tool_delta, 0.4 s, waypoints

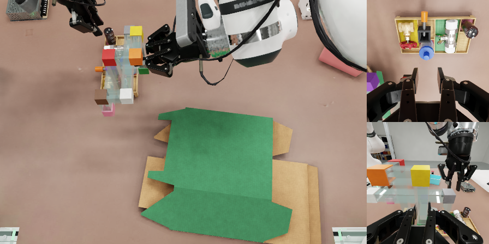R -104 595 424, -93 37 -1, -1 0 100, 24. L -217 613 533, 29 96 -2, -2 2 100, 32. Camera 834, 1 92 40, 100 -1 0

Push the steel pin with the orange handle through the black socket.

R502564529501499499476 L577490487499471503499
